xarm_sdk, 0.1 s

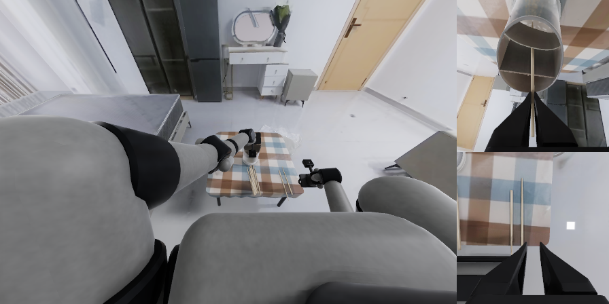R 439 -353 95, 43 0 -90, 0 -100 0, 22. L 686 -83 198, 70 -13 -70, 7 99 -12, 5. Base. Camera 64 59 744, 69 1 -73, 0 -100 -1
right.set_servo_cartesian([439.0, -353.0, 95.2, 179.9, -25.4, 0.3])
right.set_gripper_position(206)
left.set_servo_cartesian([686.3, -83.4, 198.3, -170.2, 44.4, -177.0])
left.set_gripper_position(43)
base.move(0.0, 0.0, 0.0)

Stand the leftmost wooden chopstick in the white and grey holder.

right.set_servo_cartesian([438.9, -352.8, 94.6, 179.9, -25.4, 0.3])
right.set_gripper_position(211)
left.set_servo_cartesian([685.6, -83.8, 191.8, -170.2, 44.4, -177.0])
left.set_gripper_position(0)
